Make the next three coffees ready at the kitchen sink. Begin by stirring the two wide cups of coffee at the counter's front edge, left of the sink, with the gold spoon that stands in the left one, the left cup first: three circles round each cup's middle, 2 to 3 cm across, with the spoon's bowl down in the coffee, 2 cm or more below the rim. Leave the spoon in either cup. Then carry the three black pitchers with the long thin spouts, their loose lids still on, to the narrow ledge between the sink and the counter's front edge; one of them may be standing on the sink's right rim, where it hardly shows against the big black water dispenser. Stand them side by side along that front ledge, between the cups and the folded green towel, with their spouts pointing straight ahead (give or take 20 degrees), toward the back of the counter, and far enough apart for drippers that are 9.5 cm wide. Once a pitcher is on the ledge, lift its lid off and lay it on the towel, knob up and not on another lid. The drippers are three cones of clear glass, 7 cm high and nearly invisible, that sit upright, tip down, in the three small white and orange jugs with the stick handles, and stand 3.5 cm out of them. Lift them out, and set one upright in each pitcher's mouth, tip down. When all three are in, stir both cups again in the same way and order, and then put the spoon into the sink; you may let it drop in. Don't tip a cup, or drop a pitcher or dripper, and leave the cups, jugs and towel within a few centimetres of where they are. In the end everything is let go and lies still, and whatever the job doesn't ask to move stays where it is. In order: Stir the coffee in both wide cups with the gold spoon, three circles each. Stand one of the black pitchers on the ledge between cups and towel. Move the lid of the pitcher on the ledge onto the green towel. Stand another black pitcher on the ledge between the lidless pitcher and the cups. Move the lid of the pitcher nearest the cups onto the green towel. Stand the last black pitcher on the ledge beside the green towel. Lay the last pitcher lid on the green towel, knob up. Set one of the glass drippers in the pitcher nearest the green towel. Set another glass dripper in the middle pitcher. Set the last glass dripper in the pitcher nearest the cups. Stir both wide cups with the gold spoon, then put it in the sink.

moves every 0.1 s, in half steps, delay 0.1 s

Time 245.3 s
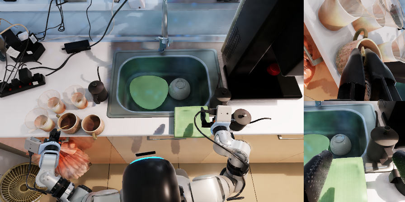C565 R557677328505543590600501494078e567684262 L392696314467550580537429560002e434688249

L504506500503486490498e524516524
L506500502
L506496502
L509498507498506502498
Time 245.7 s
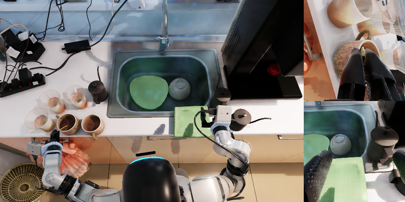C565 R557677328505543590600501494078e567684262 L392698313463551577524425561002e438692252

L509498507498506502498
L509498507498506502498
L509498507
L508496507
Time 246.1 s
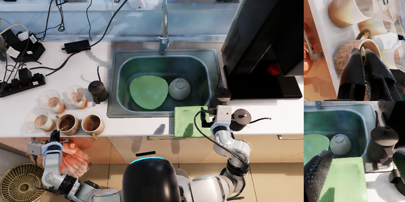C565 R557677328505543590600501494078e567684262 L392698313463552577524425562002e438691252

L506496504
L504496504
L502498502
hold
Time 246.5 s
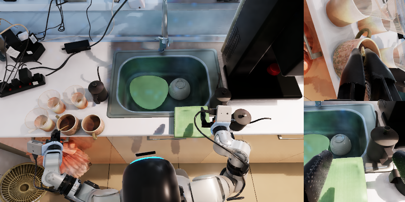C565 R557677328505543590600501494078e567684262 L393698313464552577525426562002e438691252

hold
R513510515498518502494 L502498502502500500526
R524520528496536506494 L500500500502500500526
R537530543491556509488e479508536 L507490485500500500518
R544538550489566511491e468508548 L513480465
R547542546489572511487 L517476459
